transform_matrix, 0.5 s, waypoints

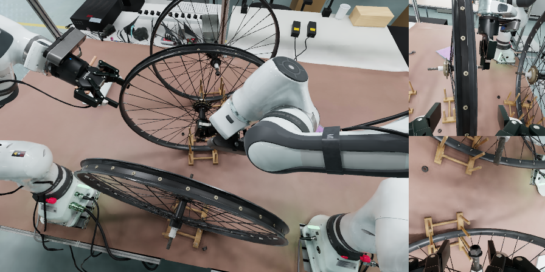R 186 -21 288, -1 44 -90, -17 88 44, 54. L 231 238 406, -6 -84 -54, -100 0 10, 79. Camera -105 -63 839, 48 8 -87, 16 -99 0
right matrix: -0.985 -0.171 -0.006 0.186 -0.155 0.883 0.444 -0.021 -0.071 0.438 -0.896 0.288; gripper: 0.054
left matrix: 0.081 -0.995 -0.057 0.231 -0.539 0.004 -0.842 0.238 0.838 0.099 -0.536 0.406; gripper: 0.079

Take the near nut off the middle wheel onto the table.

right matrix: -0.984 -0.178 -0.015 0.186 -0.165 0.871 0.463 -0.014 -0.070 0.458 -0.886 0.288
left matrix: 0.079 -0.997 -0.014 0.235 -0.543 -0.031 -0.839 0.240 0.836 0.074 -0.543 0.406; gripper: 0.078
